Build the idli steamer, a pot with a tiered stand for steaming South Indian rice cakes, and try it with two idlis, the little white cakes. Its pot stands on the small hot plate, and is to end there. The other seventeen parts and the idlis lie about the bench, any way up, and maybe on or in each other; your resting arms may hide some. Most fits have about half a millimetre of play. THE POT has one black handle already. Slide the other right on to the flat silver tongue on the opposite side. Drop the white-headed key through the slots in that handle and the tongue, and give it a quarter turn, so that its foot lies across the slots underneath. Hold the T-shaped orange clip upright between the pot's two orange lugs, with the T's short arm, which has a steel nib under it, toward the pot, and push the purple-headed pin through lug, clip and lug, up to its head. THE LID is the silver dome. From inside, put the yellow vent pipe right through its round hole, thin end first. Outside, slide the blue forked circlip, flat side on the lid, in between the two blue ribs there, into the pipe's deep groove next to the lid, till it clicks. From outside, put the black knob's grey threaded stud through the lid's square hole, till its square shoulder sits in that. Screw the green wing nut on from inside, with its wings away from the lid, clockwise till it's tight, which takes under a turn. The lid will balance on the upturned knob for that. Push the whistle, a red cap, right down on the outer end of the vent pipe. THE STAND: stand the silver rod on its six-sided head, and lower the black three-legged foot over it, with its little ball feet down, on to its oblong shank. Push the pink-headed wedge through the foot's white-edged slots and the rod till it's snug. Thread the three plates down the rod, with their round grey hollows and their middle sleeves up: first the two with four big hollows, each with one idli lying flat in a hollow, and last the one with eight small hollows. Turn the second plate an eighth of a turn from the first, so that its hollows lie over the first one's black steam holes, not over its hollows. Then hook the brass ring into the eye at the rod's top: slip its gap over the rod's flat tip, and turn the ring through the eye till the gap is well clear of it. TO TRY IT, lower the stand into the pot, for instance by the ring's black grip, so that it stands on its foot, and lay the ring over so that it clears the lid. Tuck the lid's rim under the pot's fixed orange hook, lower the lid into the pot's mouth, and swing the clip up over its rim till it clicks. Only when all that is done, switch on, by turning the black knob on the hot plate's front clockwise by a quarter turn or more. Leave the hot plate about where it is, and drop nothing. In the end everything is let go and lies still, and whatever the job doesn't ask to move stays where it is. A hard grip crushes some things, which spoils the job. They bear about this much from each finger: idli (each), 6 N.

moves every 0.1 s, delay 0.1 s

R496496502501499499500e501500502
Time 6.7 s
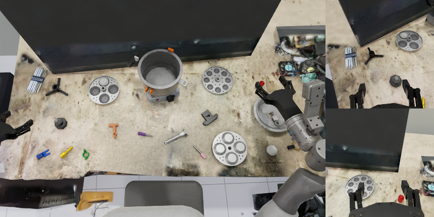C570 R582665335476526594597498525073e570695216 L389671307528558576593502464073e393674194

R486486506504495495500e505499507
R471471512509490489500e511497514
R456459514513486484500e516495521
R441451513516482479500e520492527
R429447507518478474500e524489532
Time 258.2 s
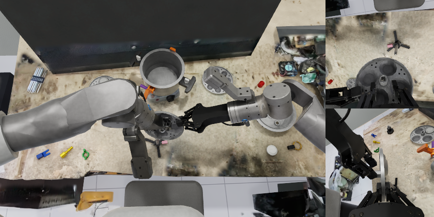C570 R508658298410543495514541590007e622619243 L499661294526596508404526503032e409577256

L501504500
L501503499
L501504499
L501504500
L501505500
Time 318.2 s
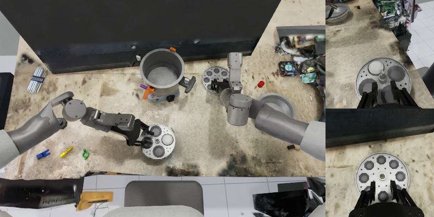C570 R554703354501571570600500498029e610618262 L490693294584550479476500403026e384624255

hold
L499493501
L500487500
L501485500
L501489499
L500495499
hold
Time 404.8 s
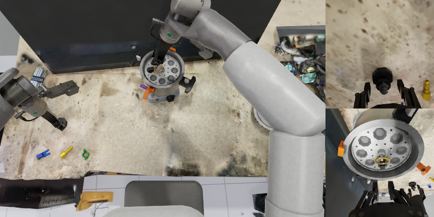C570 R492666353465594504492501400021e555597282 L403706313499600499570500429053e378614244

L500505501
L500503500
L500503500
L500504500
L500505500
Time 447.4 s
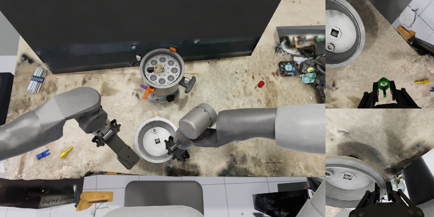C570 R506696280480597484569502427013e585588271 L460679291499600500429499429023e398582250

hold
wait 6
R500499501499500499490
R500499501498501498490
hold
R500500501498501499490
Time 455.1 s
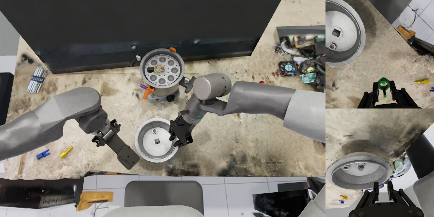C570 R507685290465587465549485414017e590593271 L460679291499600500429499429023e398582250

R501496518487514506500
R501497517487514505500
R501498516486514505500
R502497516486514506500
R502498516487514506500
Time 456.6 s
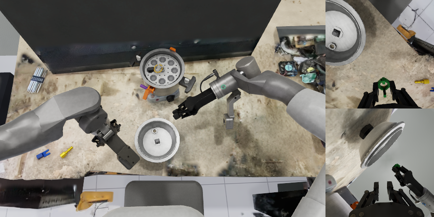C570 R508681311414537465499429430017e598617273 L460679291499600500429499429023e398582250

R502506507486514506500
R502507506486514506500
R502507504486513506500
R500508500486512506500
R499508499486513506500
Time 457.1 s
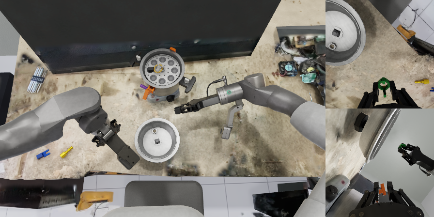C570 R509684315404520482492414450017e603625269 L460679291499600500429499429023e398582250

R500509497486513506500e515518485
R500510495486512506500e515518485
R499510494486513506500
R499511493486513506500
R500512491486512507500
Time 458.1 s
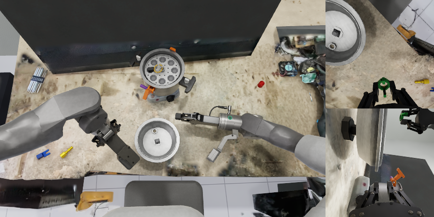C570 R509693313402502518496400491017e612635258 L460679291499600500429499429023e398582250

R499505493495504502500
R498504493495503503500
R498505494495503502500
R498506494495504502500
R499504495497503502500
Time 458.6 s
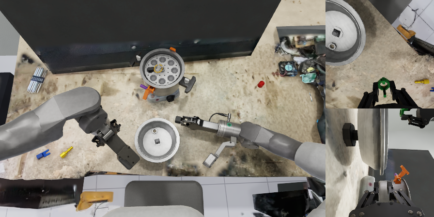C570 R509696312403500525499400499017e613637256 L460679291499600500429499429023e398582250

R498502495
R498499497
R498498497
R499499497
R499499498
R499499498
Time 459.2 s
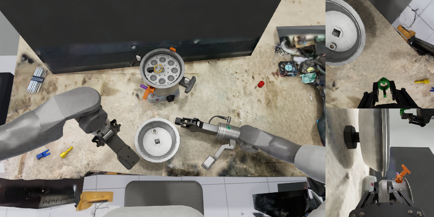C570 R509696311403500526500400500017e614638256 L460679291499600500429499429023e398582250

hold
hold
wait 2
R497500501
R494500502
R489500502
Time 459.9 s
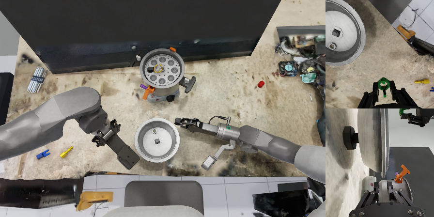C570 R509696311404500526500400500017e613638256 L460679291499600500429499429023e398582250

R487500503
R488500502
R490500502
R492500503
R493500503
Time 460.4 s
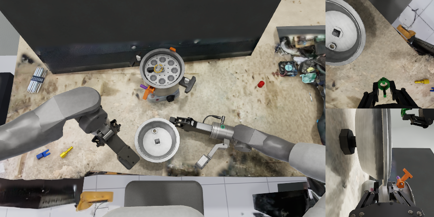C570 R503696312403500526500400500017e611639258 L460679291499600500429499429023e398582250

R493500503
R495501503
R496501503
R496501503
R497501503
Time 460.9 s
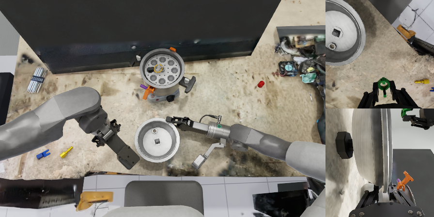C570 R501696312403499526501400500017e610639260 L460679291499600500429499429023e398582250

R499501503
R500501502
R500501502
R500501502
R500500502
R500500502
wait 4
R500500501499500500483
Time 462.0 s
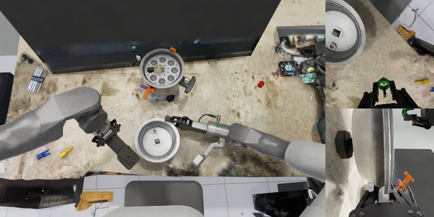C570 R500696312403500526500400500017e610640260 L460679291499600500429499429023e398582250

R500500500499500500483
R500500500500500500493
hold
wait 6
L504502499500499498490e500501501
L515505499499496495490e502501505
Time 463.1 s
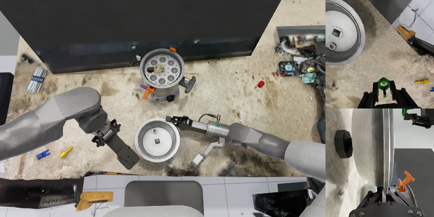C570 R500696313403500526500400501005e610640260 L460679291501600500430500429023e398583251

L527509498497491491490e506502511
L538511500496487488490e510504516
L543513503496483488490e513506520
L543515504495481489490e515507522
L541517505495480490490e516509523
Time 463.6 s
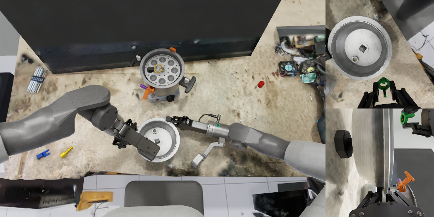C570 R500696313403500526500400501005e610640260 L480684292522598496452507413023e403585257

L535518506495479492490e515511522
L528519505495479495490e515512522
L521520504495481498490e515512520
L515518502495485500490e513512517
L510515501496489501490e510510513
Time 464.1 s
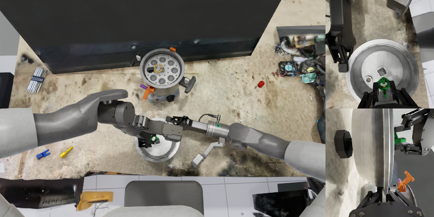C570 R500696313403500526500400501005e610640260 L493693294531595497486502401023e409589267

L505509500498494501490e506506508
L502504500e503503503
hold
hold
hold
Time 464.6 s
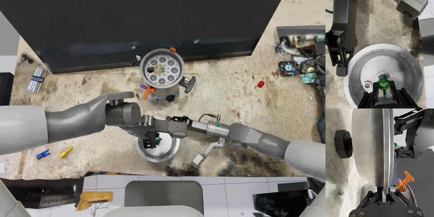C570 R500696313403500526500400501005e610640260 L494696294530595497492500400023e412591270

hold
L500502500
L500503500
L500504500
L500504500
L499505500e496509503
L499504500e496509503
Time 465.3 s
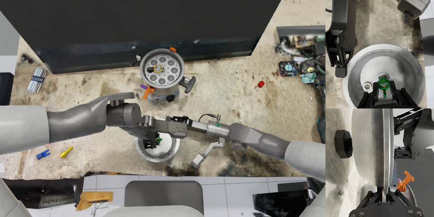C570 R500696313403500526500400501005e610640260 L494697294530596497491500400023e412592270

L500504499
L500503500
L500502500
hold
hold
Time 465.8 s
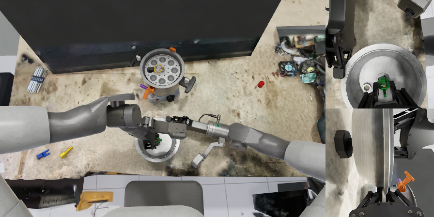C570 R500696313403500526500400501005e610640260 L494699294530595497492500400023e411595271

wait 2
L500501501499500500490
L500502501
L500504500498501500490
L500504499
L500503499e497507502
L501502499e498507502
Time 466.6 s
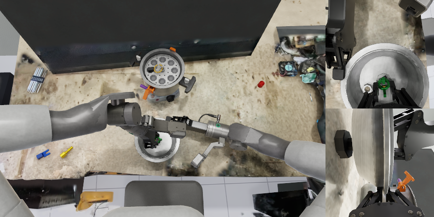C570 R500696313403500526500400501005e610640260 L494700295530595496491498400023e412595272

L502501499500500501490
L501501499500500504490
L501502499500500506490
L501502499500500508490
L501501499501501509490
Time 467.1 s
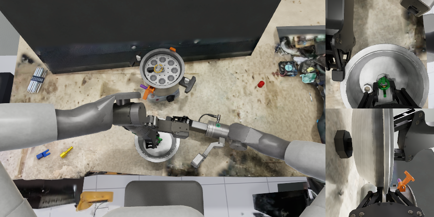C570 R500696313403500526500400501005e610640260 L495700295522597496492498400023e416595274

L501501499501501510490
L501501499501500510490
L501501499501500509490
L500502500501501509490
L500502500500501508490e528487499
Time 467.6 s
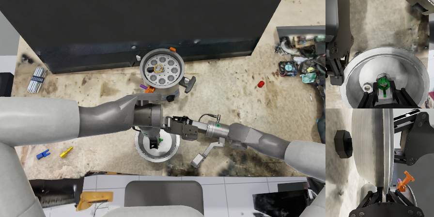C570 R500696313403500526500400501005e610640260 L495700294505600498492498400023e427592276

L500502500500500506490e526486497
L499501500500501504490
hold
hold
hold
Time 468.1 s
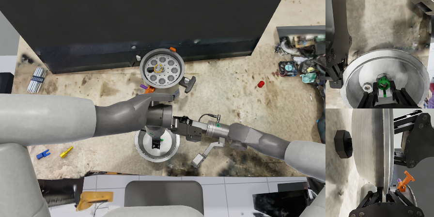C570 R500696313403500526500400501005e610640260 L495700294500600498491498400023e434588275

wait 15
L500500499
hold
L499501499
Le503496498
L499501499e504496498
L499502499
L500502499
hold
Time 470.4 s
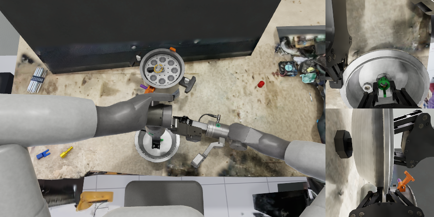C570 R500696313403500526500400501005e610640260 L494700294499600498491498400023e435587275

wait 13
L499501499
hold
L500500499
L500499499
hold
L499499499
hold
hold
hold
hold
hold
hold
hold
hold
hold
hold
L500501500
hold
L500501500
L500502500
L500502500
hold
L500501500
hold
hold
hold
hold
hold
hold
L500501500
hold
hold
L500501500
L500502500
hold
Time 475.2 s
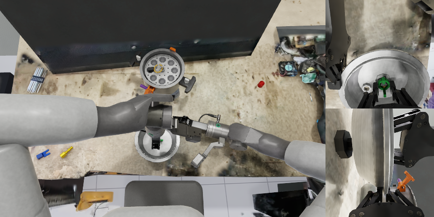C570 R500696313403500526500400501005e610640260 L494701294499600498491498400023e435587275

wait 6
L500501500500500500508
hold
hold
hold
hold
L500501500500502500500
L500501500500505500500
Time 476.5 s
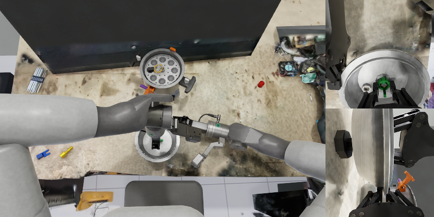C570 R500696313403500526500400501005e610640260 L494701294499600498490498401023e436587275

L500501500500511500500
L500502500500516500500
L500502500500519500500
L500501500500520500500e497503502
L500501500500520500500e494505503
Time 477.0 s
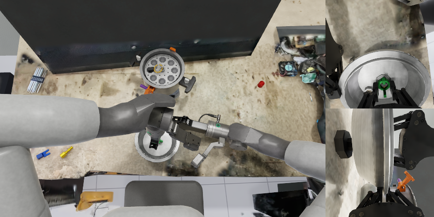C570 R500696313403500526500400501005e610640260 L495701294498600498462498408023e437585274

L501501500500518499500
L500501500500519500500
L500501500500520500500
L500501500500519500500e495505502
L500501500500519500500e492507504
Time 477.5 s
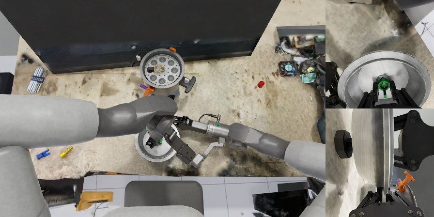C570 R500696313403500526500400501005e610640260 L495702294498600499432498427023e436586274

L501501499500518500500
L500501499500519500500
L500501500500520500500
L500500500500519500500e494506503
L500500500500519500500e492508504
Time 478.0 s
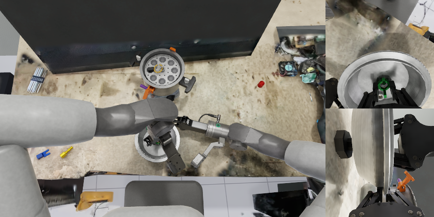C570 R500696313403500526500400501005e610640260 L495702294497600500411497455023e435587275

L501501499499518499500
L500501499500519500500
L500500499500519500500
L500500499500519500500
L500500500500519500500e494506503
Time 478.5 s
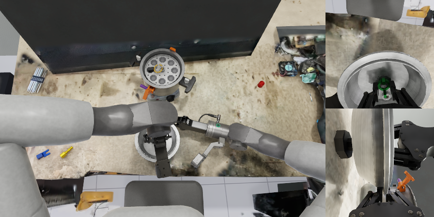C570 R500696313403500526500400501005e610640260 L495702294497600500401497489023e433589275

L500500500500519500500e493508503
L501500499499518500500
L501500499499519500500
L500501500500519499500
L500501500500518499500
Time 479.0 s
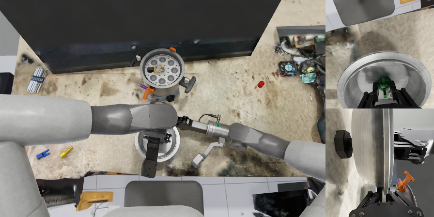C570 R500696313403500526500400501005e610640260 L495702294498600501403497525023e431590276

L500500499500519500500
L500500499499519500500
L500500499499518500500
L500500499500518500500
L500500499500519500500
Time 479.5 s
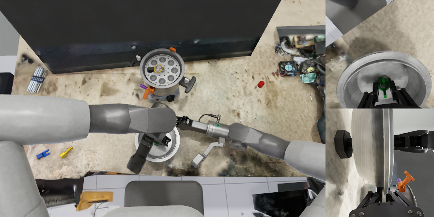C570 R500696313403500526500400501005e610640260 L495702294498600502418497557023e430592277

L501500499499519500500
L501500499499519500500
L500500499500518499500
L500500499499518499500
L501500499499519500500
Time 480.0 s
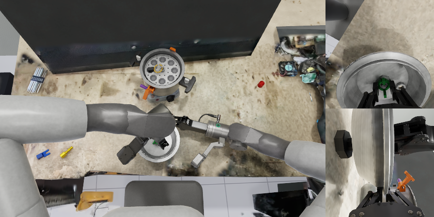C570 R500696313403500526500400501005e610640260 L495702294498600502444497583023e427597278

L501501499499519500500
L501500499500518499500
L501500499499518499500e494509502
L501500499499519499500e498503501
L500500500500519500500
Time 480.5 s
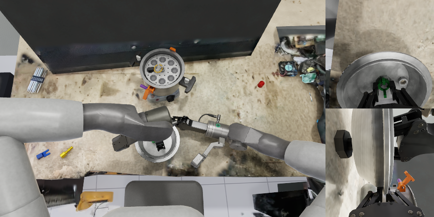C570 R500696313403500526500400501005e610640260 L495702293499600502477498597023e423603280

L500500499500518500500
L500500499500518500500e506485497
L500500499500518500500e513472493
L499500500500518500500
L499500500500513500500
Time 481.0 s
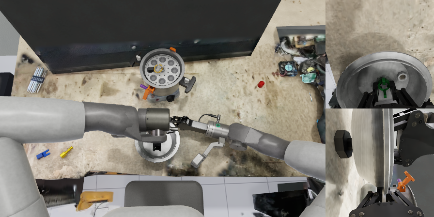C570 R500696313403500526500400501005e610640260 L495703293500600502510498599023e426598279

L500500500500508500500e513480493
L500500500500504500500e511484495
hold
hold
hold
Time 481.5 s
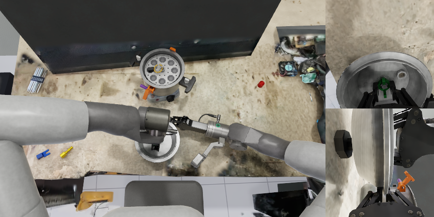C570 R500696313403500526500400501005e610640260 L494703293500600502517498598023e429592277

L500500500500500500514
L500500500500500500509
L500500500500500500505
hold
hold
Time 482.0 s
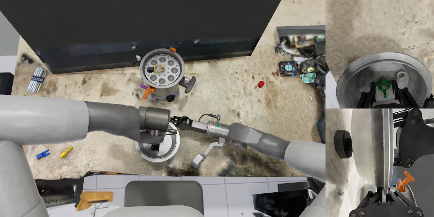C570 R500696313403500526500400501005e610640260 L494703293500600502517498598032e429591276

hold
L500497500
L500494500
L501488501
L501484502e505481490
L500487502e506482490
L498490504
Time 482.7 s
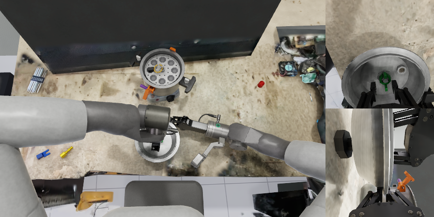C570 R500696313403500526500400501005e610640260 L495698293501600501517499598032e430588274

L499492502
L500494502
L501497502
L501498501
L501498501
